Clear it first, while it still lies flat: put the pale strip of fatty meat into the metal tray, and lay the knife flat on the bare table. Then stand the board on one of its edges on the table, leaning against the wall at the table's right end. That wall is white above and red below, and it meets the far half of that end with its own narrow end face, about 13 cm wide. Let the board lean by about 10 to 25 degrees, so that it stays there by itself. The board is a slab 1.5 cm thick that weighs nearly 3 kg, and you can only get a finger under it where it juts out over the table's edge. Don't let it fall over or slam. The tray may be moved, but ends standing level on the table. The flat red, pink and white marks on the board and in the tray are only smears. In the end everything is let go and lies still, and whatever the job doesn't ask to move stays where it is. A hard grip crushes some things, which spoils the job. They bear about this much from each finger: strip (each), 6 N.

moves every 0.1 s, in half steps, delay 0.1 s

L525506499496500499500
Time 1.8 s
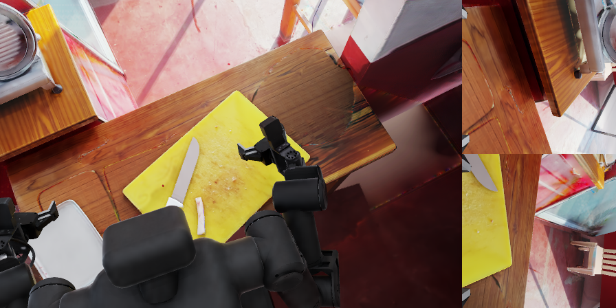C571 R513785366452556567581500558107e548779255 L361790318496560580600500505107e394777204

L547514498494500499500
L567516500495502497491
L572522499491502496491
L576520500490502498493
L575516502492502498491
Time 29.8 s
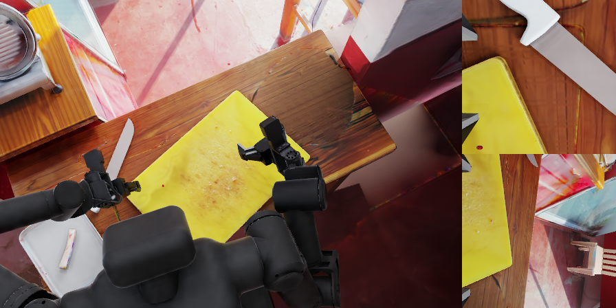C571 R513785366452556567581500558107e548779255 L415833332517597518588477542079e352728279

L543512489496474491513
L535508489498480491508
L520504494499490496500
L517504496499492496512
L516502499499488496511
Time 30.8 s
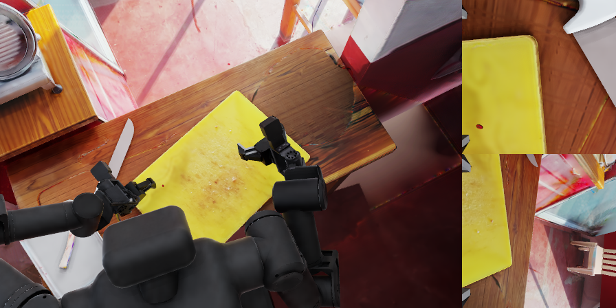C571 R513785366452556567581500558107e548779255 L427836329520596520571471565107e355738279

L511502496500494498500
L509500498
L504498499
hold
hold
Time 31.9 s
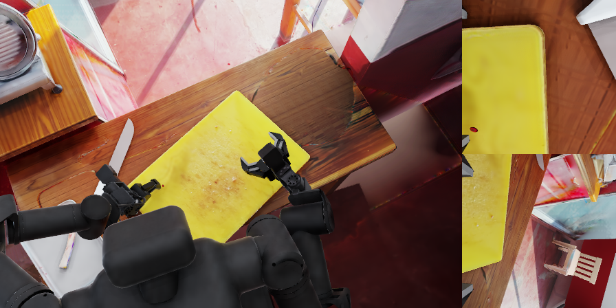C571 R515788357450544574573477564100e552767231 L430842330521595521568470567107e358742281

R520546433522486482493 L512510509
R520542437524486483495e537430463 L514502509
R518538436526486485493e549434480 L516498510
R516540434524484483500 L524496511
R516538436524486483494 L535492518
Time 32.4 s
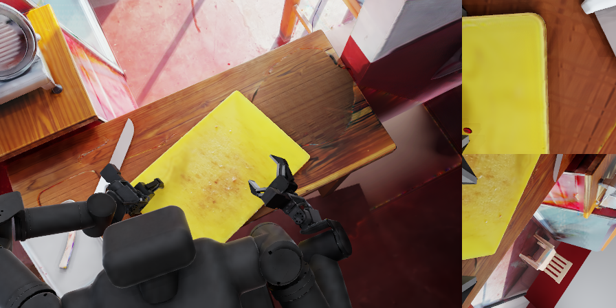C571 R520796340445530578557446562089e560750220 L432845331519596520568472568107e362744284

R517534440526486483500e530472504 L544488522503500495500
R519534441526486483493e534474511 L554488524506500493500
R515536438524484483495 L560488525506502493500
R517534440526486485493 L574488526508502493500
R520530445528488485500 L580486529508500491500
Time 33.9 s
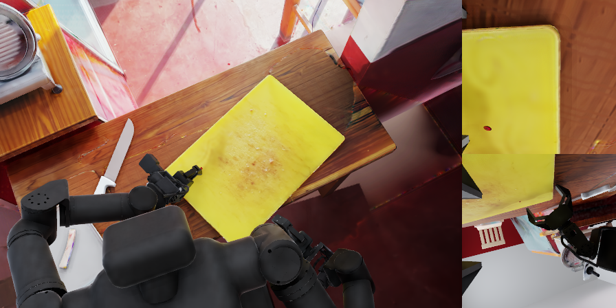C571 R529812304427505568514403521067e564747221 L465842343529591529564459565107e382753294

L494502499
hold
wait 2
R506516489507496495500 L492500510
R511534478514492493500 L487500522
R511552468519488490495 L494498527
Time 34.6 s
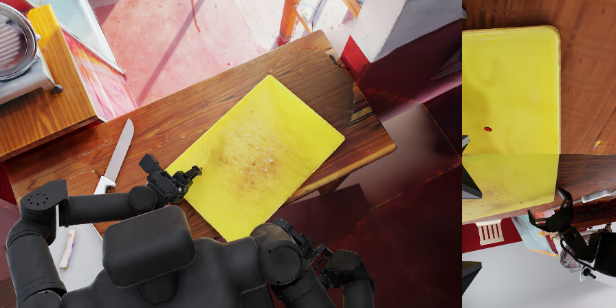C571 R530814303426503567511402517067e564748222 L464842343529591529564459565107e382753294

R511558466521488488495 L506496520
R507542475514492493500e515512524 L512496509
R506546481511492494500e514516530 L512496509500500498500e507510495
R507562477512490492500 L516496510e509514496
R503550484508494493500 L516496512
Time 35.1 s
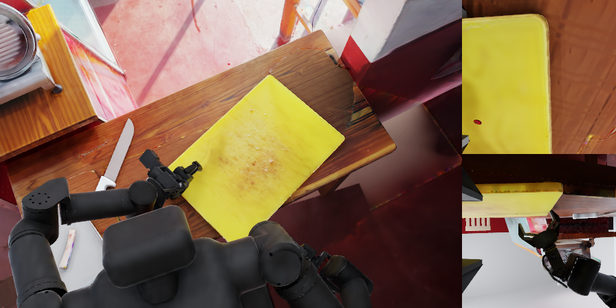C571 R533827296421500561501400502062e566753228 L464842346528592528564460565107e383753294

R500550492 L526490514505500497500
R501564494 L533488517505500495500
R499556496e497536544 L535486516505502495500
R498526502e506514528 L541484517508502493500
R498508498 L550484517508502491500
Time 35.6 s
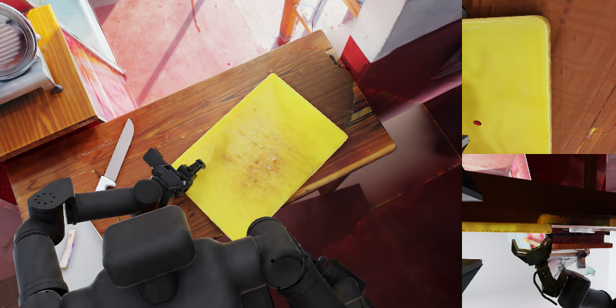C571 R533840294420500560499400499062e564761236 L468842348529591530564459565107e386755294

R500500500 L500500500500500500500
R500500500 L500500500
L498500502
L492500498
L494502499
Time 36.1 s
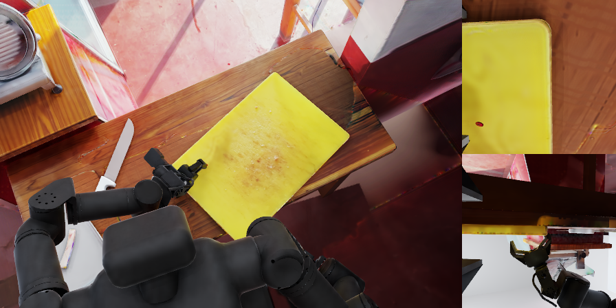C571 R533840294420500560499400499062e565762237 L467842348529591530563458565107e386755295

hold
hold
L503498505
L506498509498502500500
L512494511
L514490513
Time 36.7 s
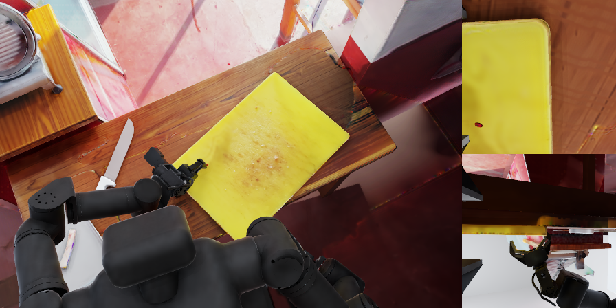C571 R533840294420500559499400500062e565762237 L468842349529591529564459565107e386755295

L518488510502500498500
L526486514e513510497
L535484516505500495500e519514498
L541484517506500493500
L542484513506502493500
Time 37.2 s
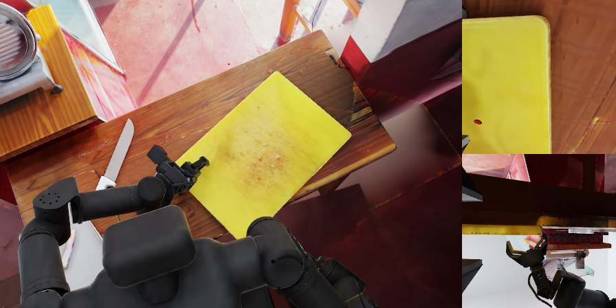C571 R533840294420500559499400500062e565762237 L471842350529591529564459565107e389756295

L538486512506502493500
L535486509506502493500
L529488508505500495500
L525488505503500495500e510514492
L525488505503502495500e510516492
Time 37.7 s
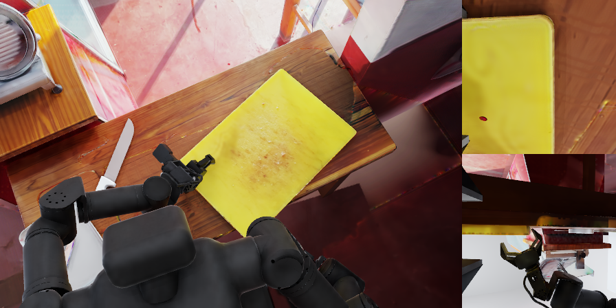C571 R533840294420500559499400500062e565762237 L476841352531590532563456564107e392757295

L525488505503500495500
L523490507503500495500
L527488506505502495500
L523488505505502495500
L520490504
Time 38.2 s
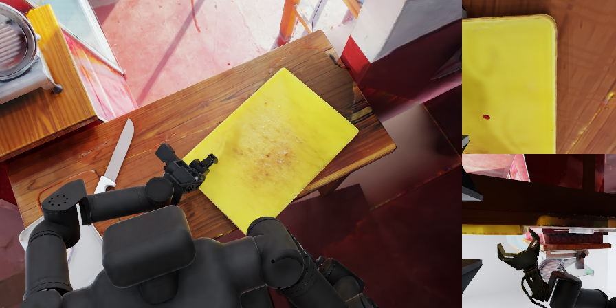C571 R533840294420500559499400500062e565762237 L478840353532589533562454563107e393759294

L514492503
L514492503
L514492503
L514492503
L514492503
L514492503
L514492503
R479500512500500500494 L496488489
R459500522500498500494 L479484475
R455496527502498502493 L455472482501508506500
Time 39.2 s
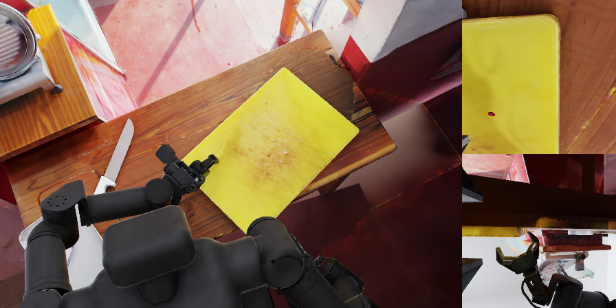C571 R531841295419501559499400500059e565762237 L478839351534587534562452562107e391759294

R464496525 L444460496501512513500
R469498522 L447450507504512511500
R469498520 L446458495502514511500
R469498522 L441460487503514513500
R471498522e501502506 L440460485503514513500e448468487
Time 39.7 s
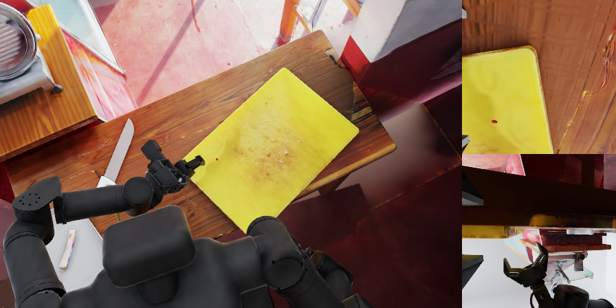C571 R522841301419501558499400500054e562764237 L463828348529590532573458553107e377750293

R471496522e503502507 L445466472503514513500e449472481
R471498520 L444472466504512511500
R471498520 L448476458502514511500
R481498514500502500460 L444478457501514513500
R492496507500502502460 L446478458501514513500
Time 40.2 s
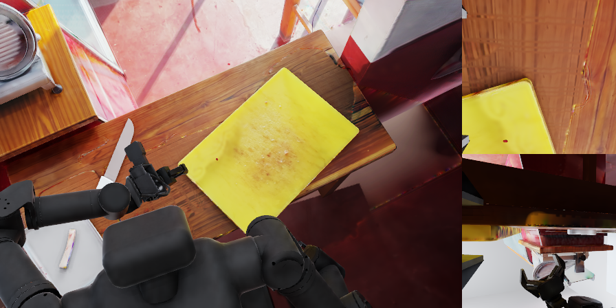C571 R516841306419501558499400500048e562765238 L451822340524592531583464543107e366743288

R500496502500500502460 L446478458501512513500
R500498500500500500477 L446478458503512513500
R502500500500500500484 L446478456503514513500
R502500500500500500484 L446480456501514513500
R502500500500500500484 L444478457502512511500
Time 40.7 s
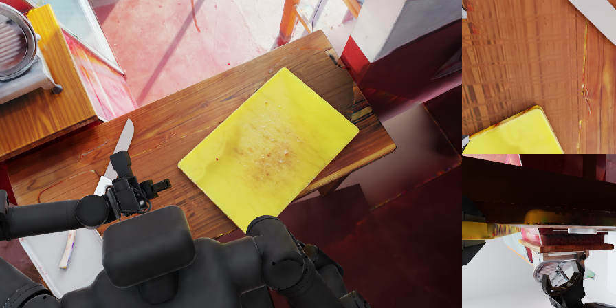C571 R515841306419500558500400500016e561765238 L437816329517594530591473532107e355735280

L447478460502512511500
L455482464502510511500
L476490480501506506500
R502488500 L491496494
R502476502497500503490
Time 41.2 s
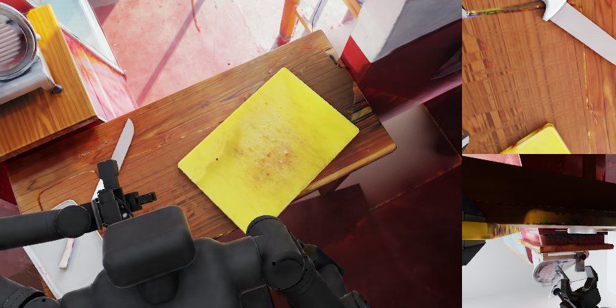C571 R515841306419501558500400500016e562765238 L428813321513595530595480524107e348729272

R502464502497500505490
R497464503499500506490
R495466503500502508490
R495476503501502506490
R495478503e510490500
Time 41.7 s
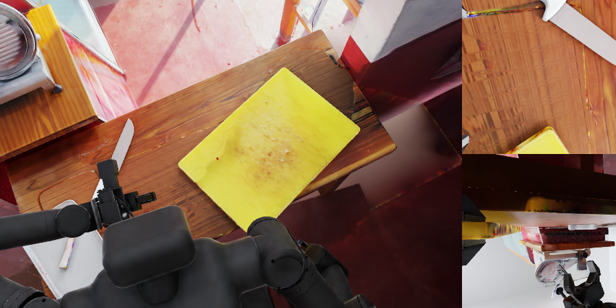C571 R516836306419502559501400504016e564762236 L427812321513595530595480524107e348729272

R495478503501500506490e510490500
R495476503501500506490
R493476503501500506490
R493474503501500506490
R495476503501500506490
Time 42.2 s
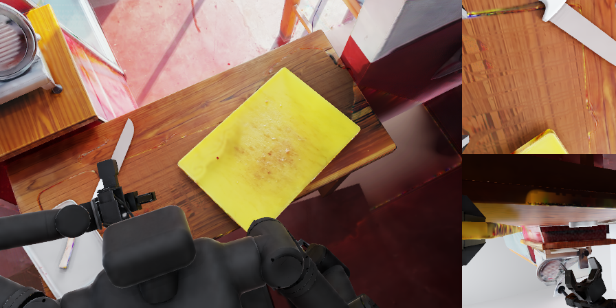C571 R516834306419502559502400506016e566760235 L427812321512595530595480524107e348729272

R495480503503500507490
R495484503
R493486503
R493486503
R495486503
R495490503
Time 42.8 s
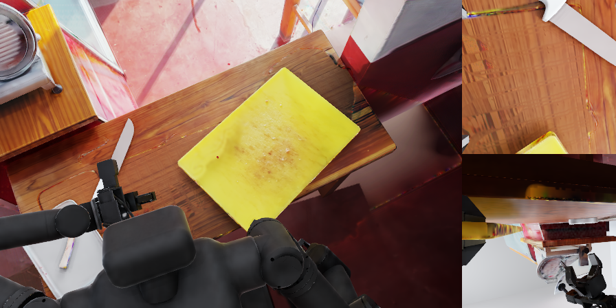C571 R516832306419500559503400505016e566759235 L427812321512595530595480524107e348729272

R496494501
R496496501
R498496502
hold
hold
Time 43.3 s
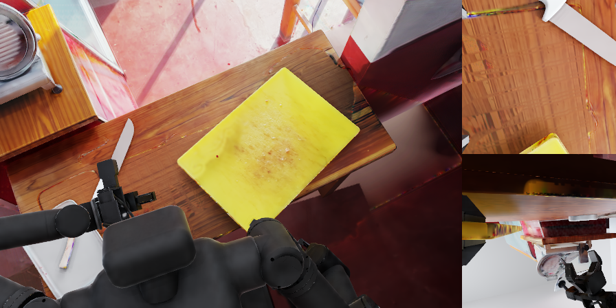C571 R515831306419499559505400505016e566759234 L427812321512595530595480524107e348729272

hold
R499474504495500503490
R500452508492500507490
R502424519490502510490
R502406527485504513490
R501392541486504516490
R502396549487506514490e530454494
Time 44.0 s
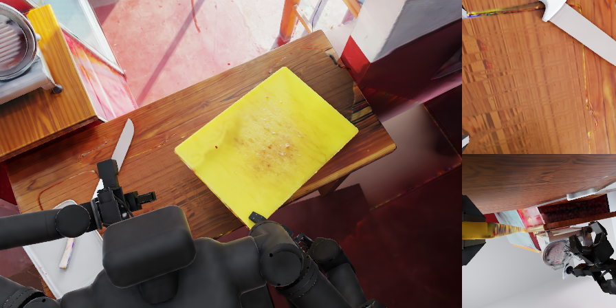C571 R514811311421497561517403517016e570751231 L427812321512595530595480524107e348729272

R500398555487508514490e527460498
R500402557487508514490
R501408564487508514490
R500408567486510516490
R501408570488510516490
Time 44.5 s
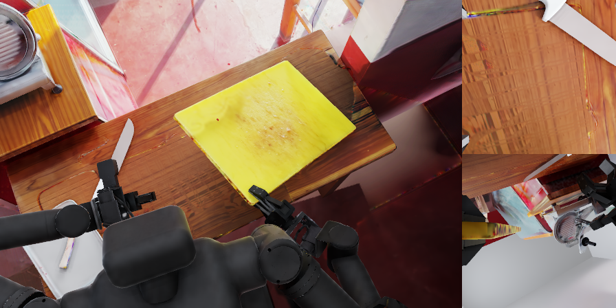C571 R512788325426494567532409527016e575743230 L427812321512595530595480524107e348729272

R503410570488510516490
R505412571489510514490
R507412571489510514490
R512412570486510516490
R516412569488510518490
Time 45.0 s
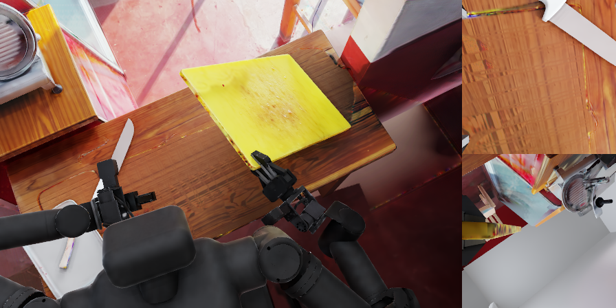C571 R513765343434491575550420534016e580739233 L427812321512595530595480524107e348729272

R523412566488510518490
R529412565488510520490
R540412562490508520490
R547416559490508520490
R559420558490508520490
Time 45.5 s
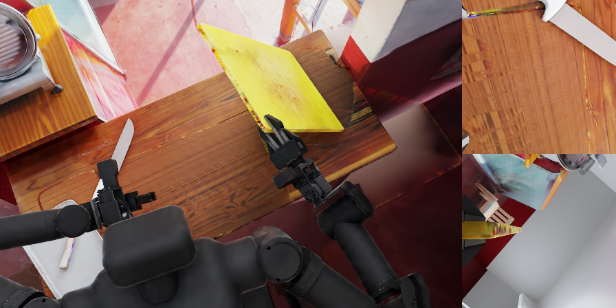C571 R521743360444488582569438538016e584736238 L427812321512595530595480524107e348729272

R568424555490506520490e503510515
R566440545493502515490e501514515
R564452536497502512490
R560458533497502512490
R541472521499502506490
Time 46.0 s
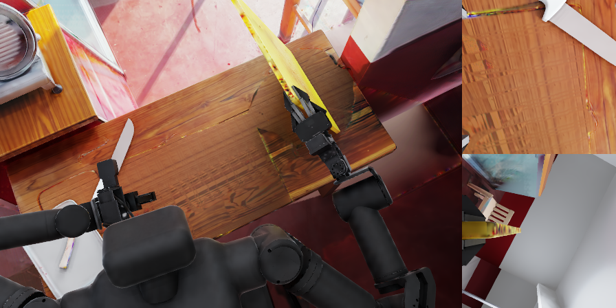C571 R538727372451486586581457540016e585737242 L427812321512595530595480524107e348729272

R542476521497500505490
R554472526494498509490
R569468533496500509490
R544480522
R546482522497502505490
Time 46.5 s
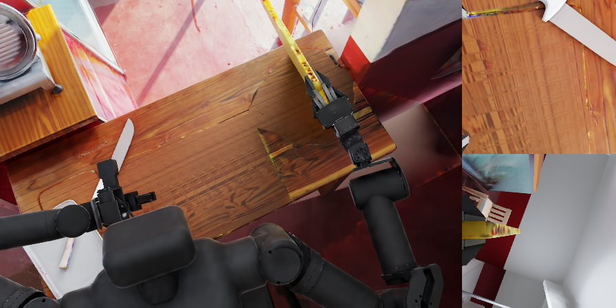C571 R548722378452485586584466541016e587737246 L427812321512595530595480524107e348729272

R558480527494500509490e504510521
R573476532494500511490e504510528
R548484523497500505490
R548486523497500505490
R558486527496500509490
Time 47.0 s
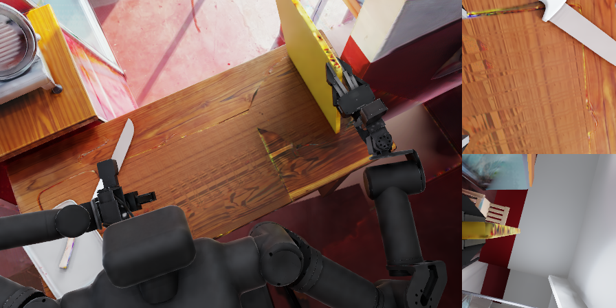C571 R560717383453485587587476543016e588737250 L427812321512595530595480524107e348729272

R574484534493502513490
R548490523497500505490
R547494520497500505490
R556494526494498509490
R571492533492500510490
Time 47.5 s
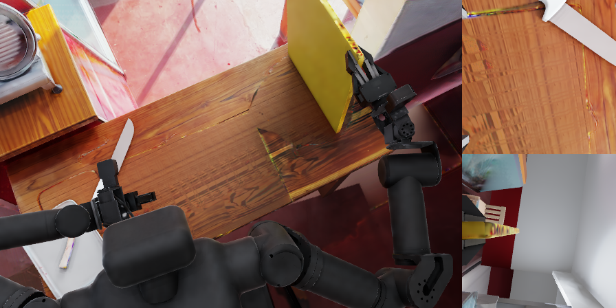C571 R573715390455484588589488543016e590736256 L427812321512595530595480524107e348729272

R548496523495500505490
R547498520497498505490e502504529
R556500526494496511490e504502538
R569498533493500513490
R544500522496500507490
